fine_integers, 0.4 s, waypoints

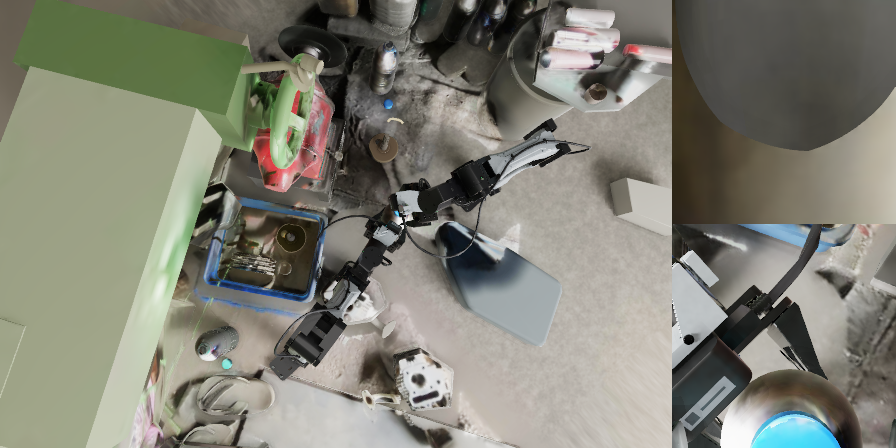R 108 -84 279, 30 54 -78, 87 -48 0, 69. L 111 -83 148, 27 -94 -20, -96 -28 -1, 75. Camera 70 182 1502, 10 -9 -99, -66 -75 0
10829,-8446,27921,-23140,-13634,-8076,6915,11075,-8267,14786,15832,-11985,12944,7457

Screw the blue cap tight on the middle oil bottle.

11082,-8605,28158,-23153,-13556,-8314,2689,11072,-8265,14788,15830,-11988,12940,3413
